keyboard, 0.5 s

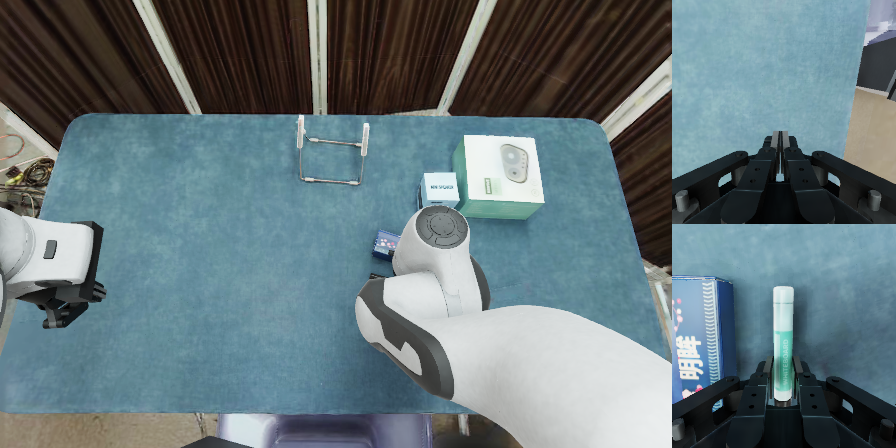R 151 815 195, 2 100 0, -31 0 -95, 15. L -354 587 128, 0 100 -1, 6 -1 -100, 1. Camera 853, 1 93 38, 100 -1 0

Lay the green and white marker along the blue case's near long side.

R> f12 x15 L> x1
